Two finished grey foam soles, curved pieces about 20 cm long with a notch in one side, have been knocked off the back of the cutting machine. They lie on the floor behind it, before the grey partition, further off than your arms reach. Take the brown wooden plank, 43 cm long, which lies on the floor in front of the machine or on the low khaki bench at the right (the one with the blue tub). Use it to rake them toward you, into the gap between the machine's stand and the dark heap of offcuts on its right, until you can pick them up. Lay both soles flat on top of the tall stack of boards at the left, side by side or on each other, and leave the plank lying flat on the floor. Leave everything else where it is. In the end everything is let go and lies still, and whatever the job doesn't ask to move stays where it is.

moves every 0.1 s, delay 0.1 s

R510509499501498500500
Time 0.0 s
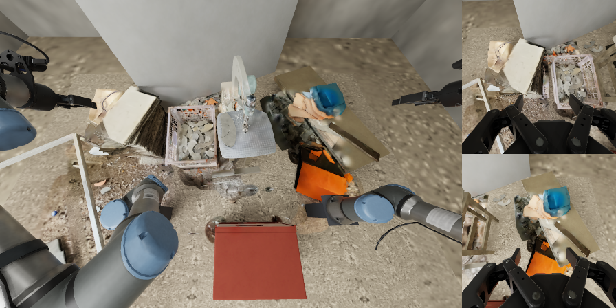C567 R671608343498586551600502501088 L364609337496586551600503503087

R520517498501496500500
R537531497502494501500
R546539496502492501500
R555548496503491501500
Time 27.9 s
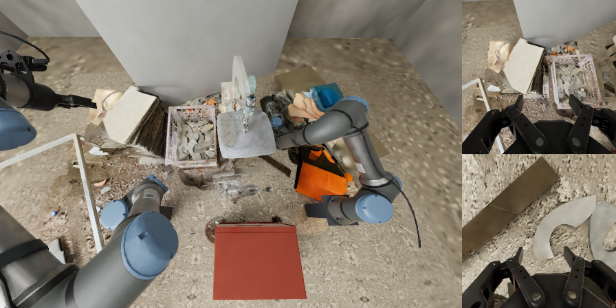C567 R582784388500600500472500596068 L364609337496586551600503503087

R499523499
R499515499
R499507499
hold
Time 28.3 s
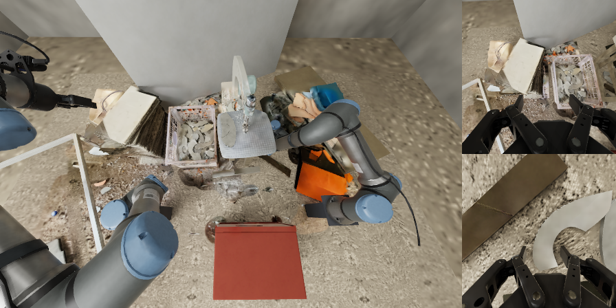C567 R582789388500600500472500596068 L364609337496586551600503503087

hold
R499500500500500500460
R499500500500500500460
R500500500500500500460
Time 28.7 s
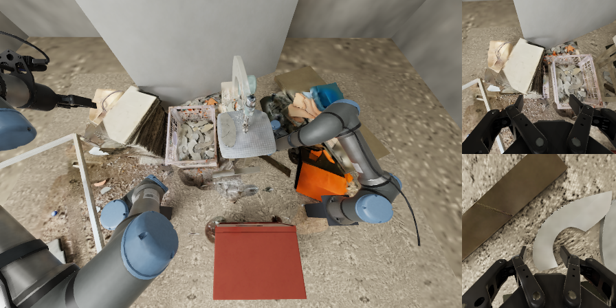C567 R582789388500600500472500596053 L364609337496586551600503503087

R500500500500500500460
R500500500500500500460
R500500500500500500460
R500500500500500500460
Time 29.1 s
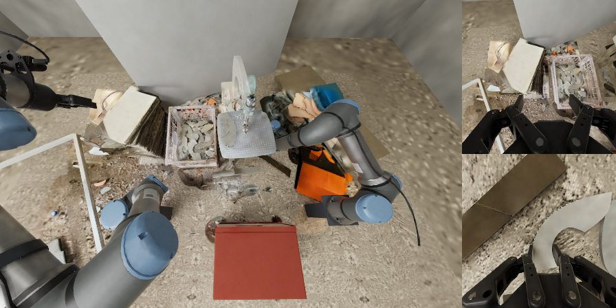C567 R582789388500600500472500596042 L364609337496586551600503503087

hold
R505488500 L509500497500503500500
R510476500 L517499493501506499500
R518453500 L532499487501512498500
R523440499 L540499484502515498500
